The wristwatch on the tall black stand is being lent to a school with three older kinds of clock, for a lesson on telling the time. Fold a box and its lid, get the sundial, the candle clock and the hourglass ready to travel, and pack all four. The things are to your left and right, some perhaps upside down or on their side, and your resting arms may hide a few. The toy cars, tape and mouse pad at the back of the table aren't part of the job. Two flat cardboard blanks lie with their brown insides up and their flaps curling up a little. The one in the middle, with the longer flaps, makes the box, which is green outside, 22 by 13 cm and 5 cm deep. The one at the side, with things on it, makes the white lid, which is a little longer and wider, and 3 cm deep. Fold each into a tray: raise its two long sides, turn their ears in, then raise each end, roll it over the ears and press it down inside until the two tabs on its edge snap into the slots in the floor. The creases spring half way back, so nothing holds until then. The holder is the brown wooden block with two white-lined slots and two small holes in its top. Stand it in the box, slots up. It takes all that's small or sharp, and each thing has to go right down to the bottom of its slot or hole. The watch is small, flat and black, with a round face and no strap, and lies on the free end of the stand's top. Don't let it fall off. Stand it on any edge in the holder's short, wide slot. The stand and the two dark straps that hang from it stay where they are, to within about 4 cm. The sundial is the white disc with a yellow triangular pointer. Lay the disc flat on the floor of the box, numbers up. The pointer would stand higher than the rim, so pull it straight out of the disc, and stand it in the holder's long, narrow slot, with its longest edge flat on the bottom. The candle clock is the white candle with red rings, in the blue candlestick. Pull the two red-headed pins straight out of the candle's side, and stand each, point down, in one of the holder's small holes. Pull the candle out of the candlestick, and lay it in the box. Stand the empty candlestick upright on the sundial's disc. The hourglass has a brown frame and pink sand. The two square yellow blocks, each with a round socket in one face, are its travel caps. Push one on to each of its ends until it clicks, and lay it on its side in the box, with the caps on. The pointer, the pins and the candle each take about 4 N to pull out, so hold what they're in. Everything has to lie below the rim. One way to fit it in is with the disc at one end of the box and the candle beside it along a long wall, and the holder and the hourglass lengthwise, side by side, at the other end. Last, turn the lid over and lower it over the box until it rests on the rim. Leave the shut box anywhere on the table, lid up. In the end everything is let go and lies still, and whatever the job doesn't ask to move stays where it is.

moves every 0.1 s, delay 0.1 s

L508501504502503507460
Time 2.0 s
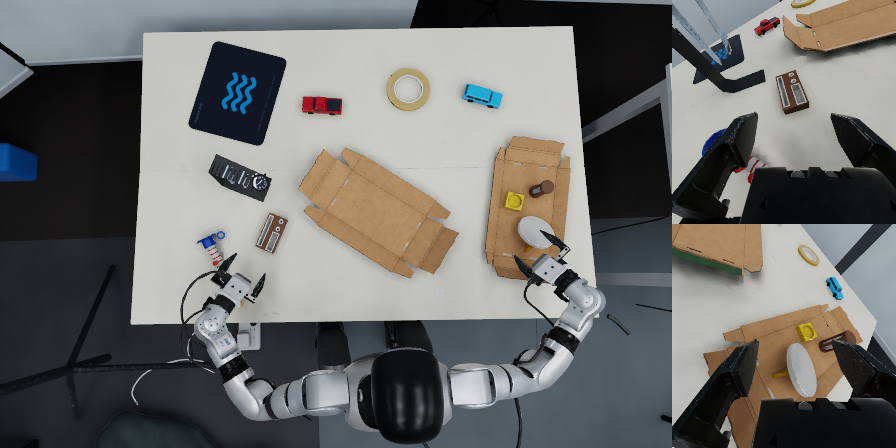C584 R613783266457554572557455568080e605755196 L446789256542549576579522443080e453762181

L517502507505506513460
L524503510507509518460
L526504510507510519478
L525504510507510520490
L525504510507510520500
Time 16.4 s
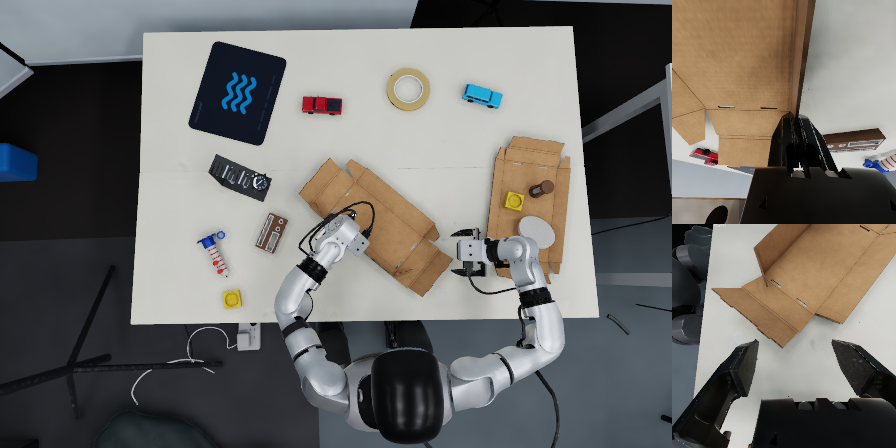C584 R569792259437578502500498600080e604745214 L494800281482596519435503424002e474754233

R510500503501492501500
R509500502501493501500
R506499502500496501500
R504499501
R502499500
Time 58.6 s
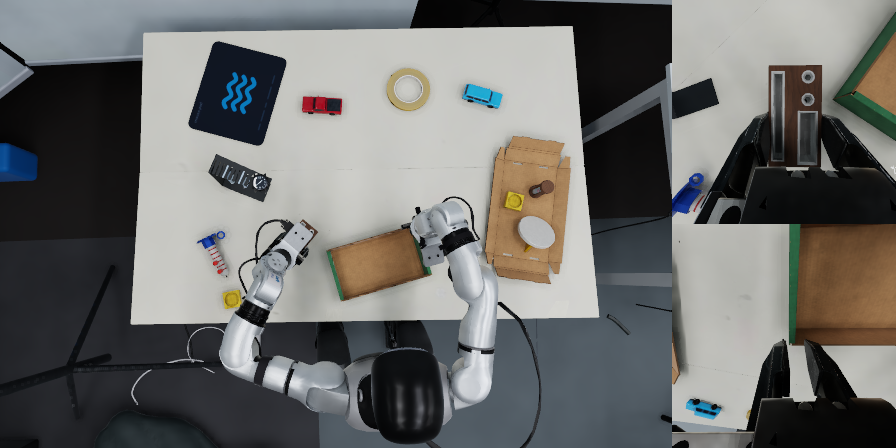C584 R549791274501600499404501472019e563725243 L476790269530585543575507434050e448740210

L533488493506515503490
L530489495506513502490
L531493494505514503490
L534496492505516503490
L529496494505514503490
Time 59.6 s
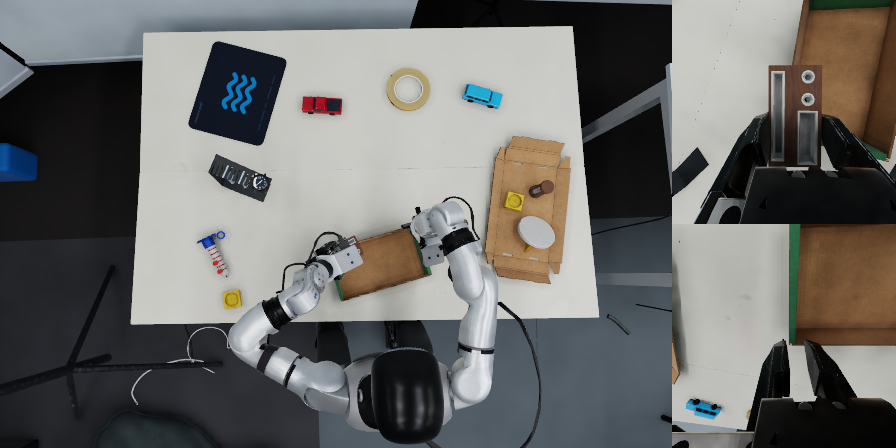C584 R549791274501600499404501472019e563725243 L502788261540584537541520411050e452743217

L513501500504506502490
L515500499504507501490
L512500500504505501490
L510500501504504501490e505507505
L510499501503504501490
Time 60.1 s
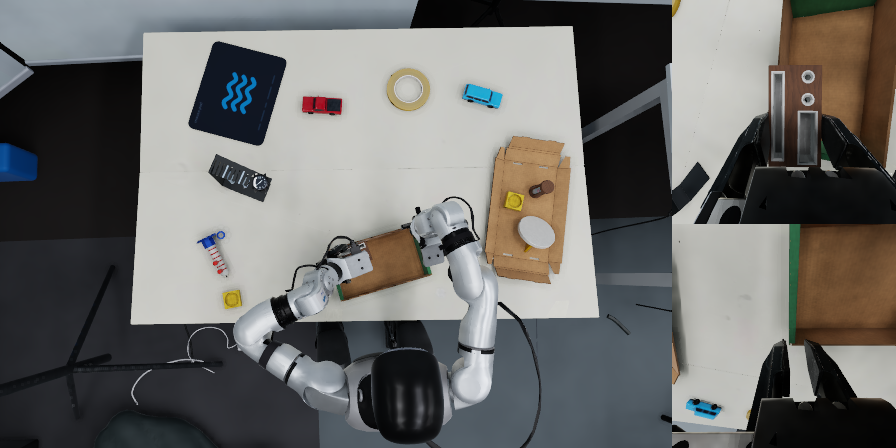C584 R549791274501600499404501472019e563725243 L507789259542584536533523408050e454745220

L509499502503504500490
L508498502503504500490
L509498501503504500490
L507497501503503500490
L504497502502502500490
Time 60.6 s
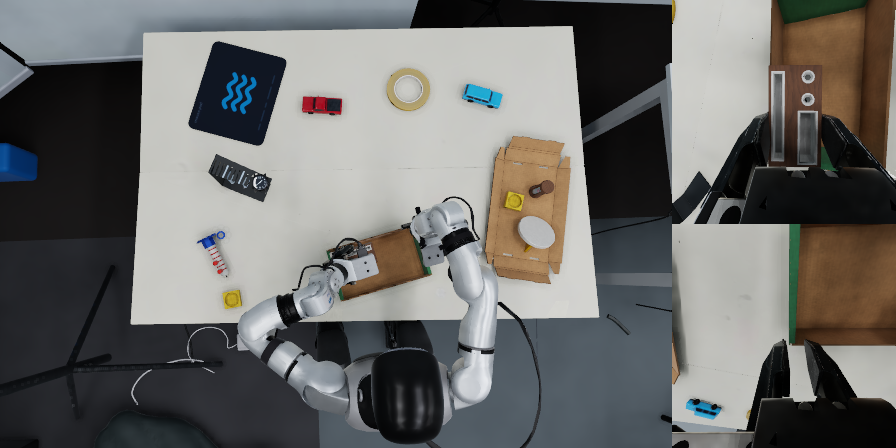C584 R549791274501600499404501472019e563725243 L511790258542584535528524407050e456747222

L502497503
L502497504
L502497504
L502497504
L502497503
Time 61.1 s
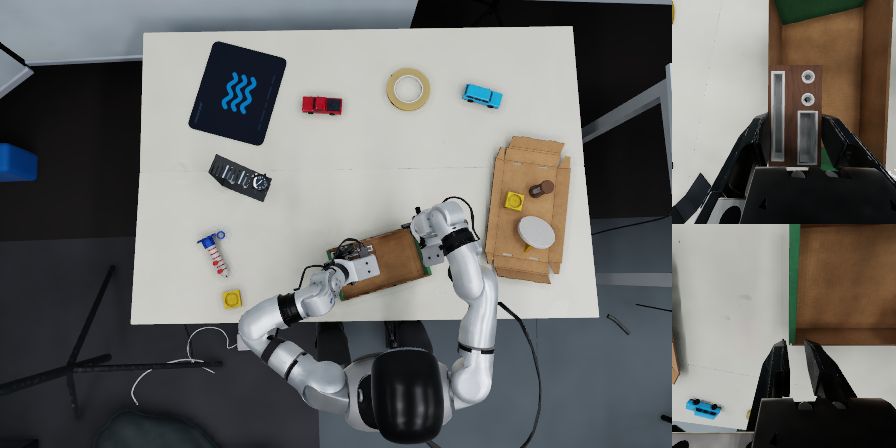C584 R549791274501600499404501472019e563725243 L511790258542584535527525407050e456747222

L502498502
hold
hold
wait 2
L500511500502500500490
L499521500504500500490
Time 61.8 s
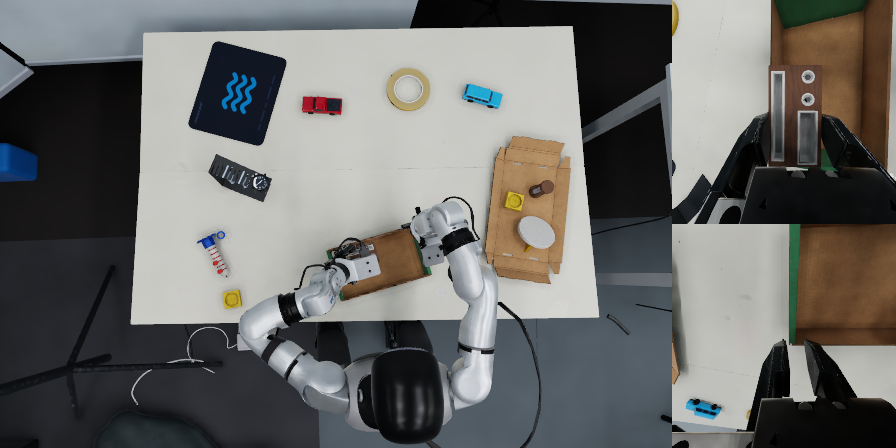C584 R549791274501600499404501472019e563725243 L511790259543583536527526407050e456747222

L499522500503500501490
L500518501503500501490
L500516501
L500517499502500501490
L500514499
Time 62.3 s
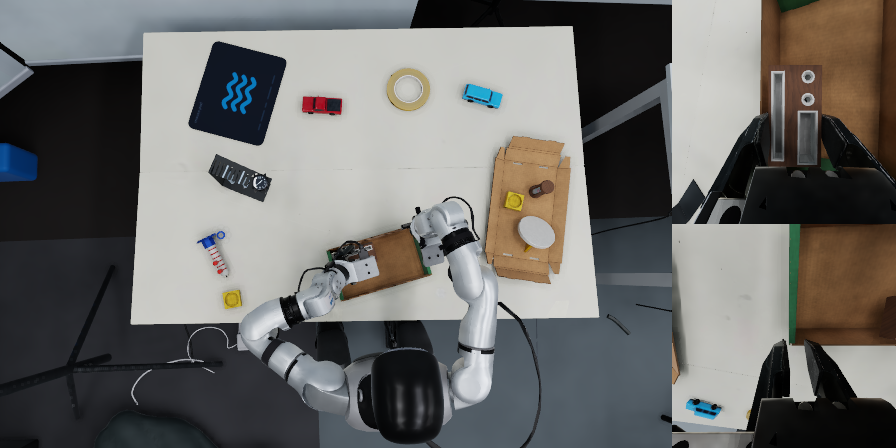C584 R549791274501600499404501472019e563725243 L511798259542582539527530408050e456751220

L500509498
L500508498
L501509498
L500510498
L500510498
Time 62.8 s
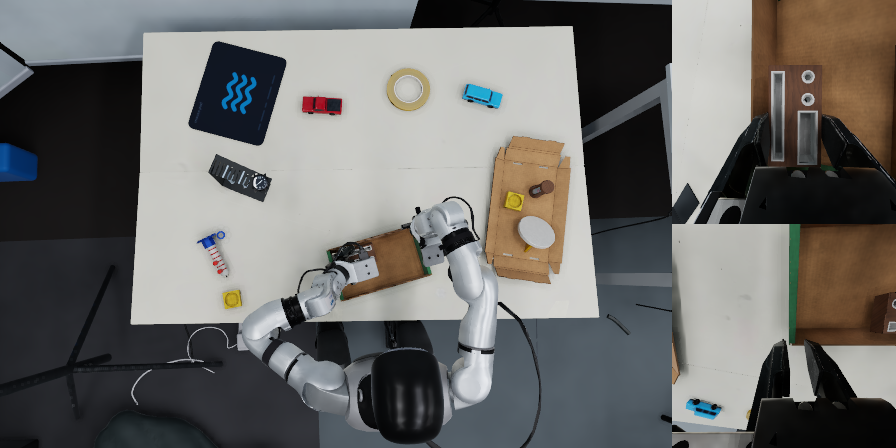C584 R549791274501600499404501472019e563725243 L511802260542582540527532409050e457753219

L500508498
L501505498
L501503498
L501502497
L500502497
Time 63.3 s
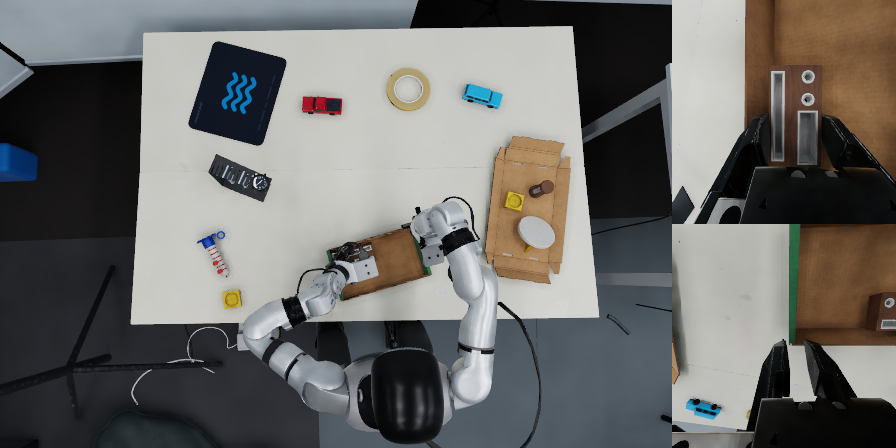C584 R549791274501600499404501472019e563725243 L511804260541582540527532409050e457754219

L500502497
L501501498
hold
hold
L500500499500501500514
L500500499500500500505
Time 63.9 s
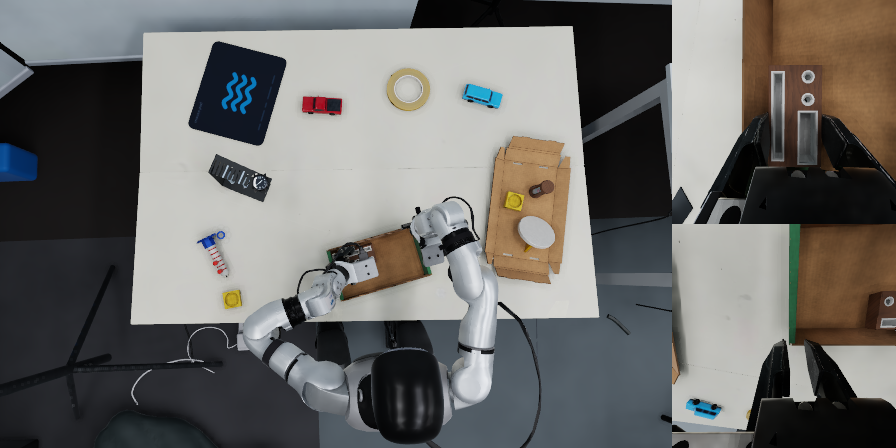C584 R549791274501600499404501472019e563725243 L511804259542582540526531409050e457754219

hold
L499501499
hold
hold
hold
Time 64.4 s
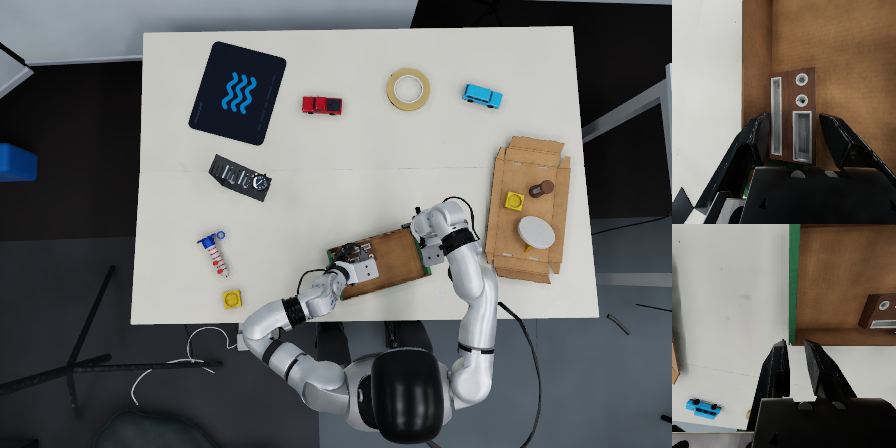C584 R549791274501600499404501472019e563725243 L511804259542581540526532409055e456753219

L497489497
L494477494
L490466496502503503500
L486461499505505507500
L483470504508508512500
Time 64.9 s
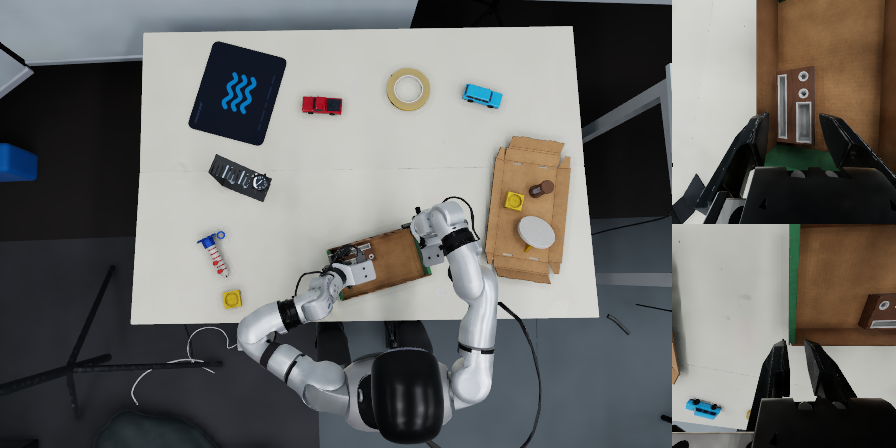C584 R549791274501600499404501472019e563725243 L508796258540582541525534409055e454749219

L481481507509509516500
L480487512511510518500
L478489513511510519500
L477490513511510519500
L478490513511510519500
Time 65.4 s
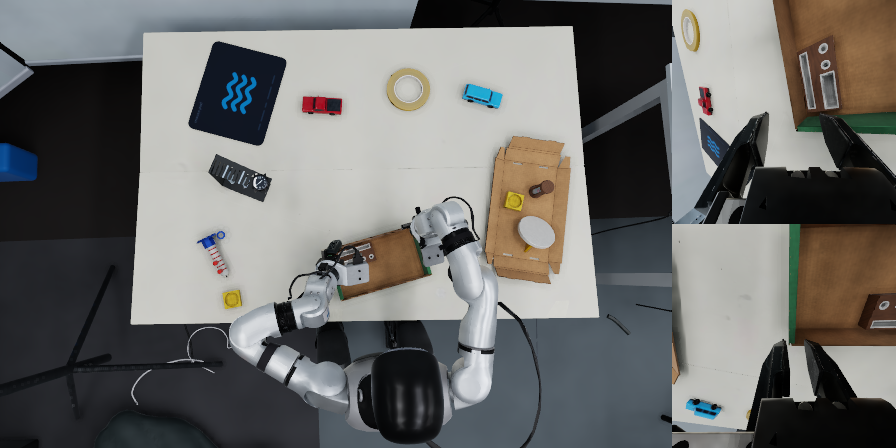C584 R549791274501600499404501472019e563725243 L499787263526583549502550414055e453738219

L479490513511510519500
L479489514511510519500
L478489514511510519500
L478489514511510520500
L478489514511510520500
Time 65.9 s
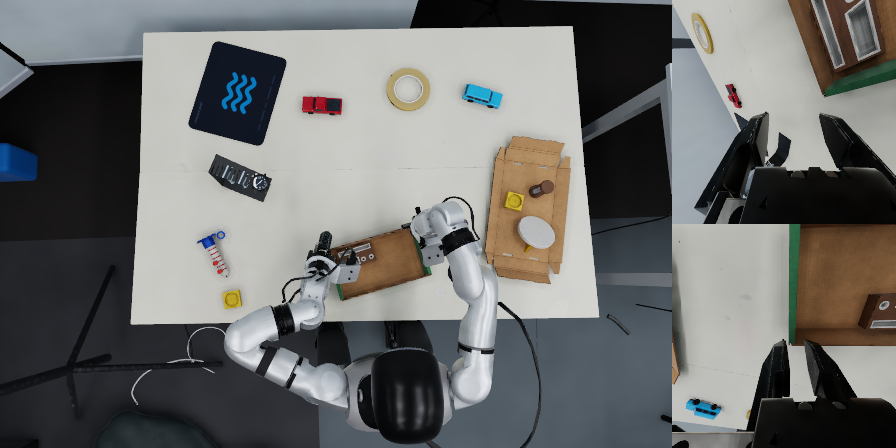C584 R549791274501600499404501472019e563725243 L490782268511579560474561425055e452731218

L477488515512510520500
L476488515512510520500
L477488515512510520500
L478487515511511520500
L477487516511510520500
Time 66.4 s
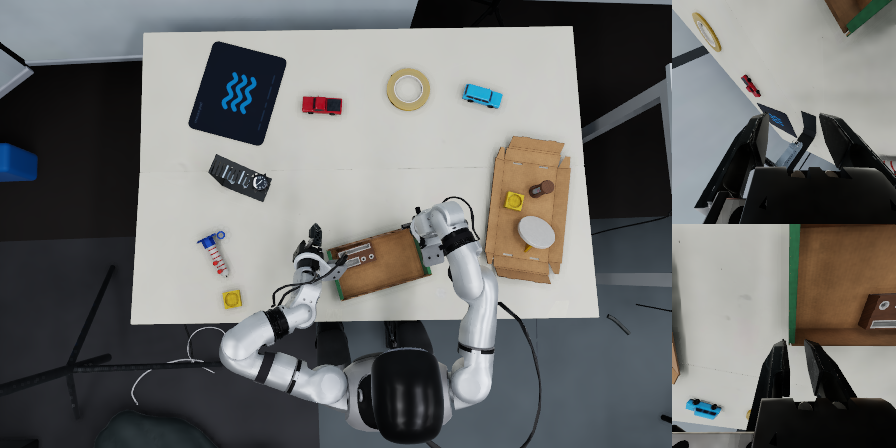C584 R549791274501600499404501472019e563725243 L481777274500569572447561441055e450727214

L477487516511510521500
L478487515512510521500
L477485515512510521500
L478485515512511520500
L478485516512511520500
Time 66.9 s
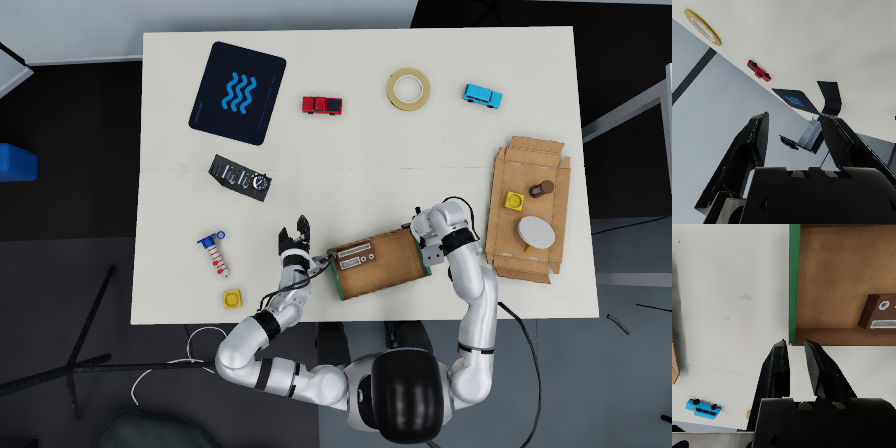C584 R549791274501600499404501472019e563725243 L472771280494555583423551461055e449726210

L477486515512510521500
L477486515512510521500
L476486514512510521500
L483491510507506514500
L484491509507505513500
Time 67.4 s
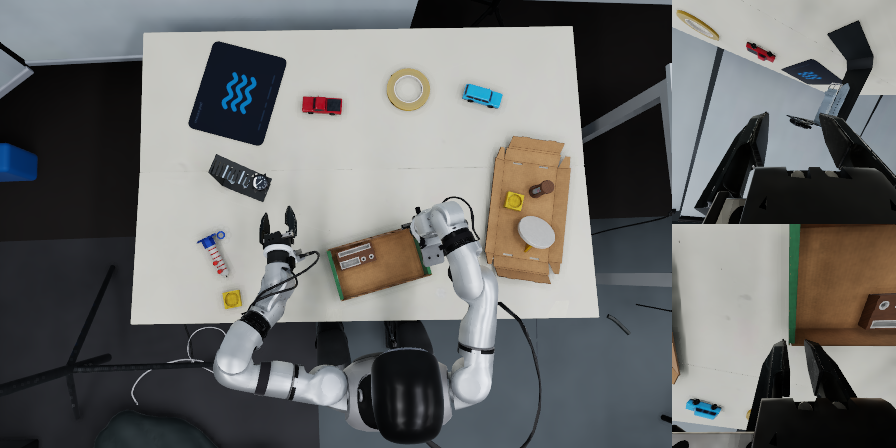C584 R549791274501600499404501472019e563725243 L464766287495538592407532481055e448726207

L485492508507505512500
L484491509507505513500
L487493506505503509500
L489493506504502508500
L490495505504502507500
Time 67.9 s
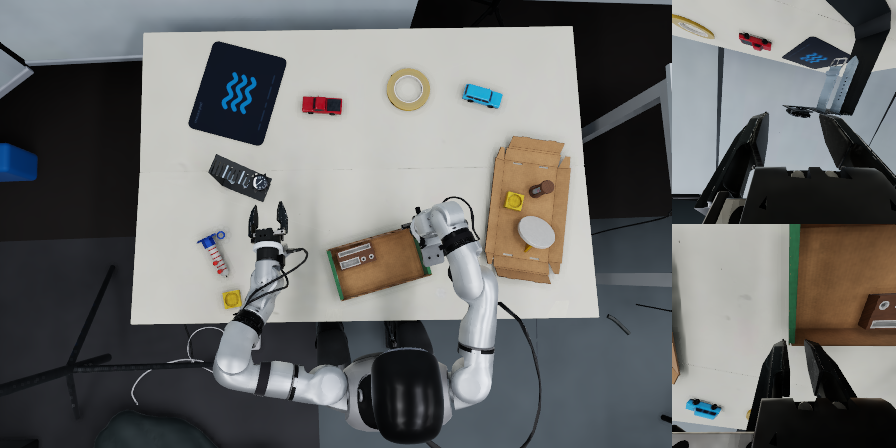C584 R549791274501600499404501472019e563725243 L459763290497530595402520491055e448726207

L488495505504502508500
L489495505504503508500
L490493506504503508500
L490494506504502508500
L492495504503501505500
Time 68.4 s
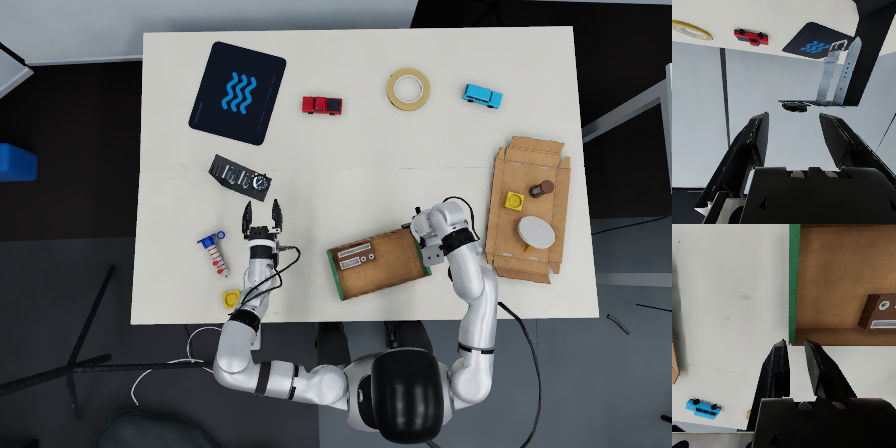C584 R549791274501600499404501472019e563725243 L457761291499525597401511497055e448726207

L493497502502500503500
L495497501
L494498501
L495498501
L495498501
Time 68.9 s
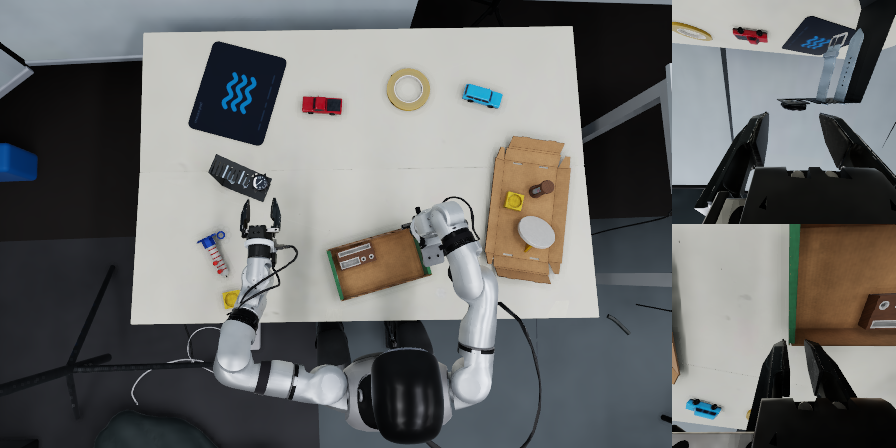C584 R549791274501600499404501472019e563725243 L456761292500523597400509498055e448727208

L496498501
L497499501
hold
hold
hold
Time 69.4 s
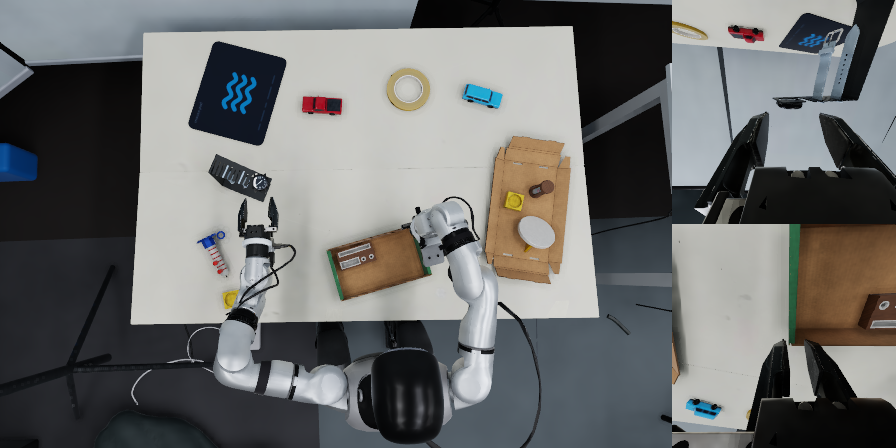C584 R549791274501600499404501472019e563725243 L455760292499523597400508497055e448727208

hold
L502497504502499498500
L503494508503498497500
L501494511503498496500
L499496510502498497500
L498497510
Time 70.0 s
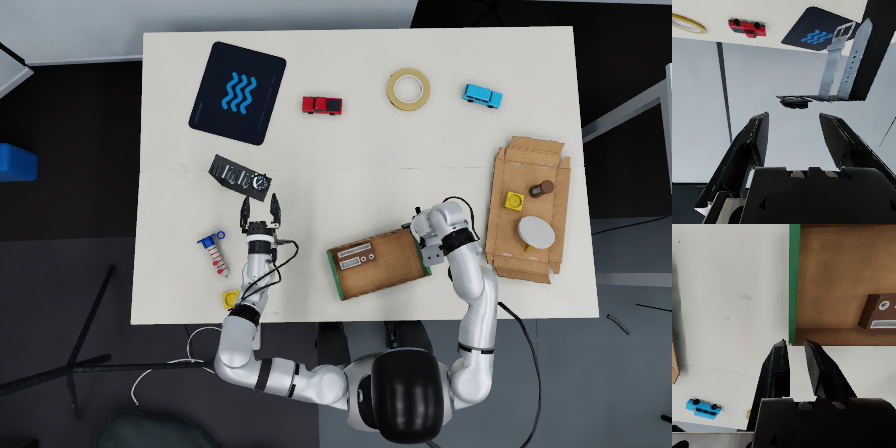C584 R549791274501600499404501472019e563725243 L456759295499520598401510497055e448727210

L499499509
L498500508
L498501508
L498501507
L499500504
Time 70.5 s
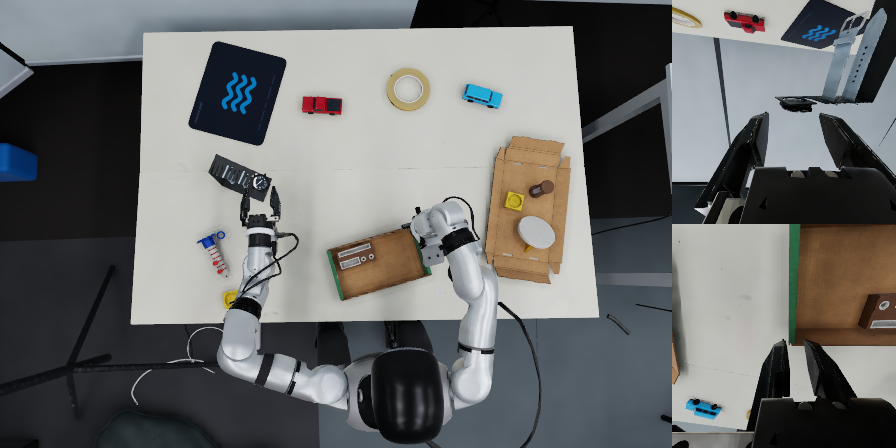C584 R549791274501600499404501472019e563725243 L456759299499519598401511497055e449728213

hold
hold
hold
L499500504500500501500
L498501506
L497501507500501502500
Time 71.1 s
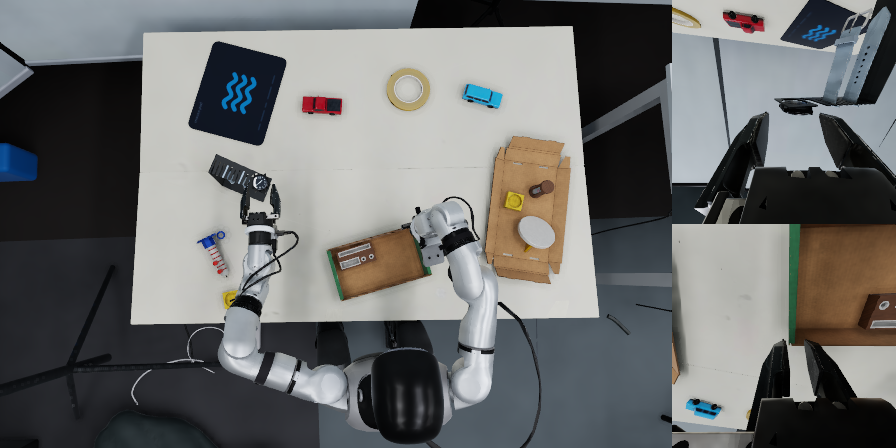C584 R549791274501600499404501472019e563725243 L456759300499520598401511496055e450728214

L497501507500501503500
L497501508500501503500
L498501507500500503500
L498501504
L498501502
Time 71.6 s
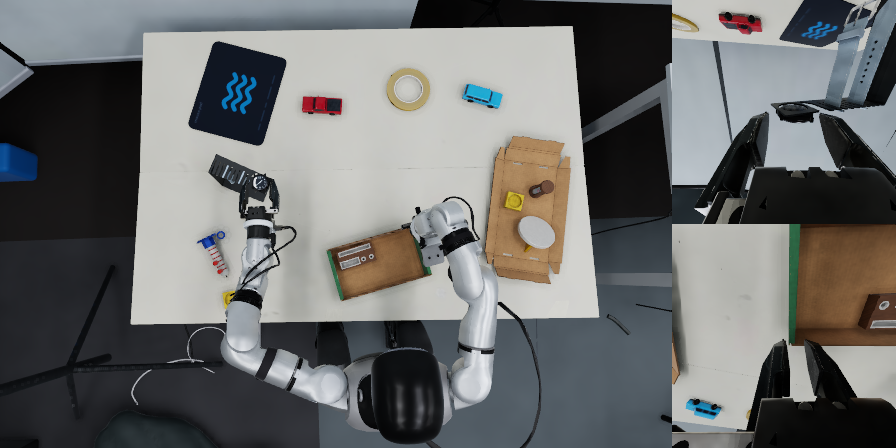C584 R549791274501600499404501472019e563725243 L455760303499519598400507498055e451729216

hold
hold
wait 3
L500501500
hold
hold
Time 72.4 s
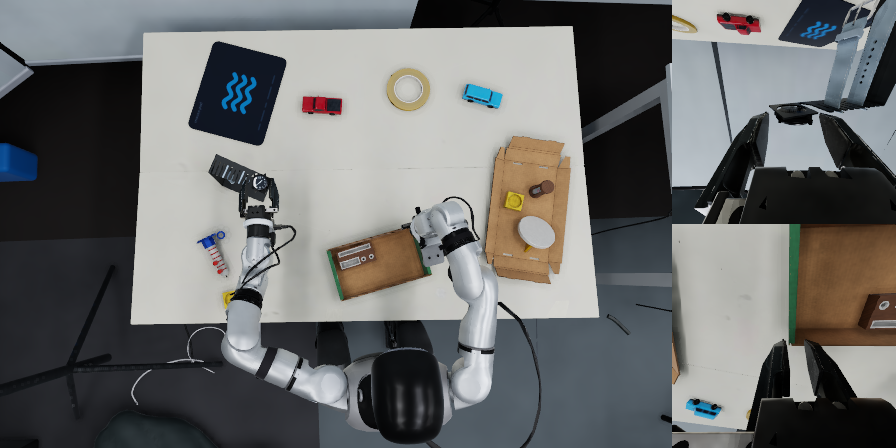C584 R549791274501600499404501472019e563725243 L455760303499520598400506498055e451730217

hold
hold
L500500500500500500460
L500500500500500500460
L500500500500500500460
L500500500500500500465
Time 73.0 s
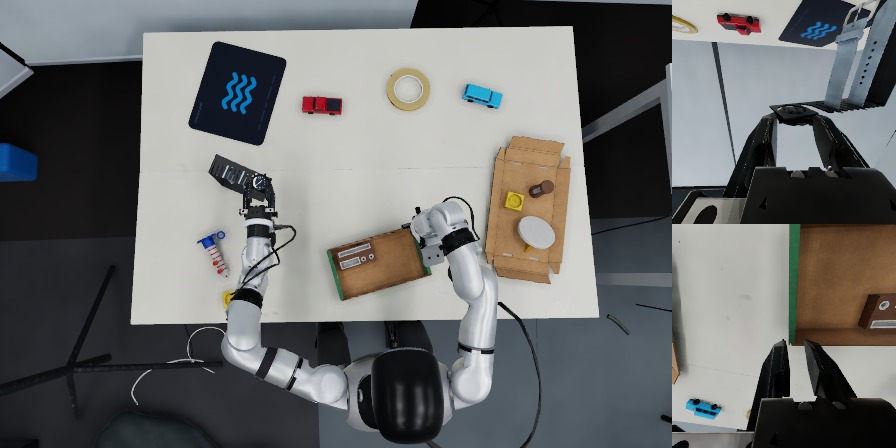C584 R549791274501600499404501472019e563725243 L455760303499520598400506498036e451730217

L500500500500500500465
L500501500500500500465
hold
hold
L500496500
L500491500
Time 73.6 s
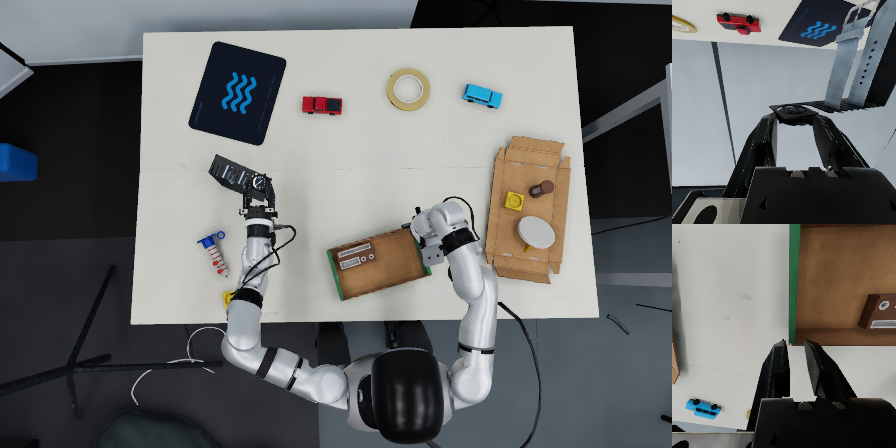C584 R549791274501600499404501472019e563725243 L455760303499519598400506498036e451729217

L500483500
L500478499
L502485499
L503493500
L502498500
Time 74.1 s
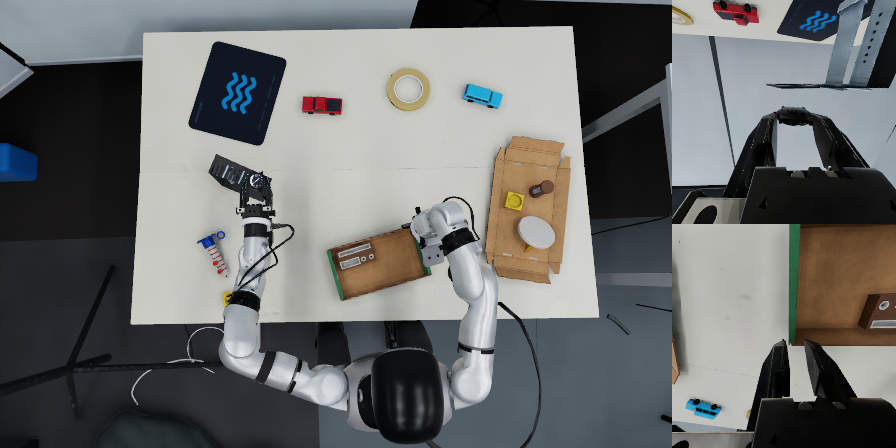C584 R549791274501600499404501472019e563725243 L454755303498520598400506497036e451727215

L501497500
L501496501
L501496501
L501497500
L501498500
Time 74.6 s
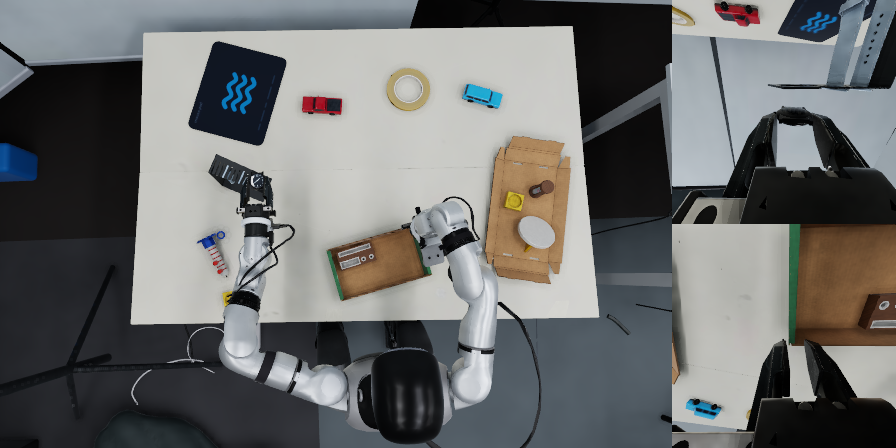C584 R549791274501600499404501472019e563725243 L455755303498520598400507497036e451727215

L501498500
hold
hold
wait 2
L509503492492499499490
L519506484484498498490
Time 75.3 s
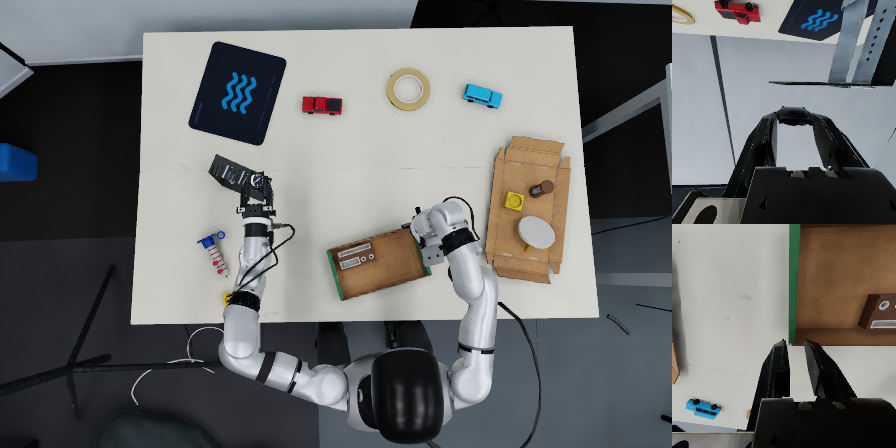C584 R549791274501600499404501472019e563725243 L455754303498520598400507497036e450726214

L527512478478498496490
L530520476474499496490
L530523475474498496490
L529522475474498496490
L529523474474498496490
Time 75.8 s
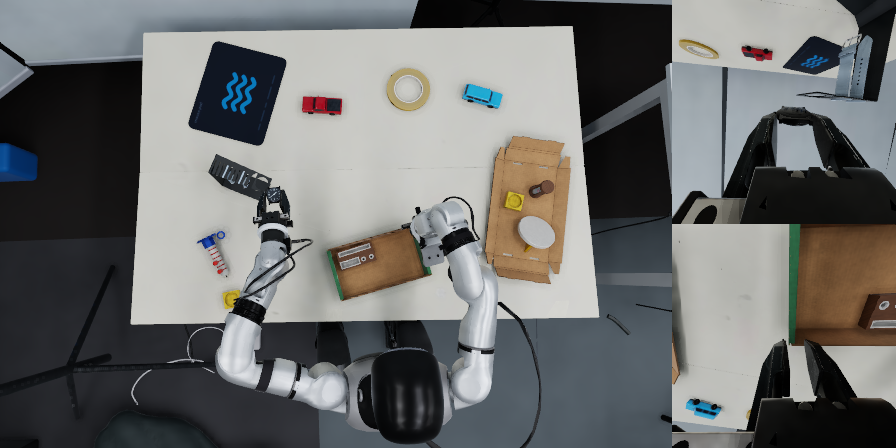C584 R549791274501600499404501472019e563725243 L465757294495548587401508490036e450721211

L530522475475498496490
L530523474475498496490
L530523474475498495490
L529524474475498495490
L528524474475497495490
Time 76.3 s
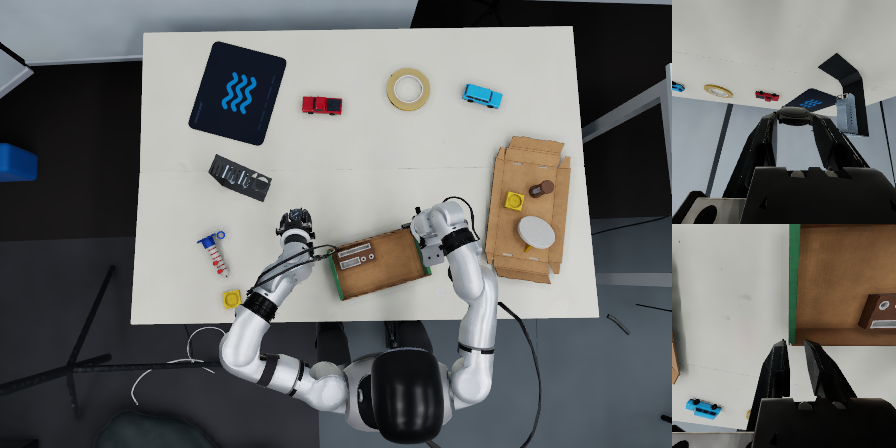C584 R549791274501600499404501472019e563725243 L477766283496576565402508484036e453718215

L527524475476496496490
L527524475476496496490
L527526475476496496490
L525527474475496496490e513511520
L516519482483497497490e508510513
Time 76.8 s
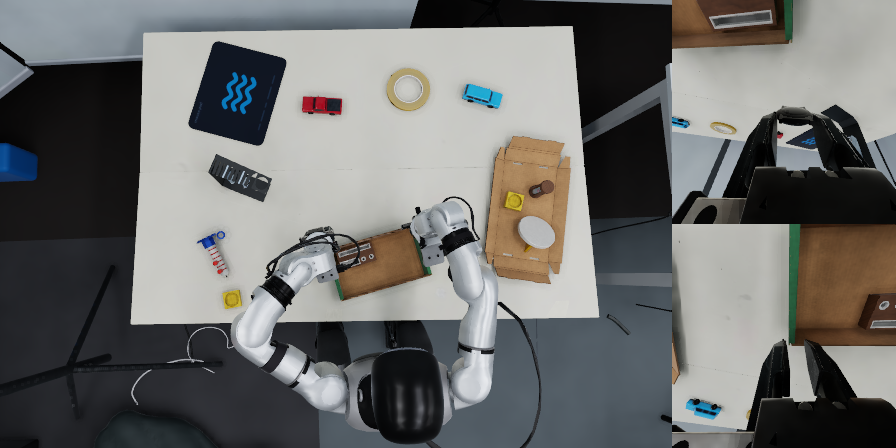C584 R549791274501600499404501472019e563725243 L489776273497594534403505477036e459718224

L517517483484497496490
L521519482483497496490
L518519484485498497490
L515519484485497498490
L515519484484497498490
